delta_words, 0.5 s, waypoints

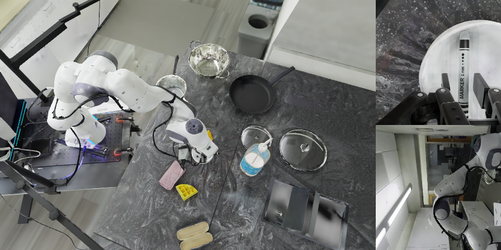R 58 1247 448, 15 99 0, 2 0 100, 32. Camera 1291, -2 89 45, 100 2 0

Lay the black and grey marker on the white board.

R right 2 up 2 tipaway 0 open 1
